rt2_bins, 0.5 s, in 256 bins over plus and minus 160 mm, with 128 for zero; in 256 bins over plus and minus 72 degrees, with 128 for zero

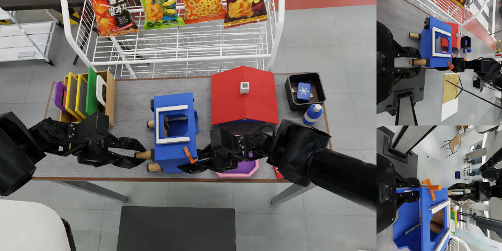R 317 -82 84, -6 88 -47, 100 7 0, 6. L 330 16 157, 3 -61 -79, -100 -6 0, 23. Camera 135 -192 839, 37 11 -92, 0 -99 -12

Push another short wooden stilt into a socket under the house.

0 128 128 128 128 128 128 255 128 138 140 127 127 128 146
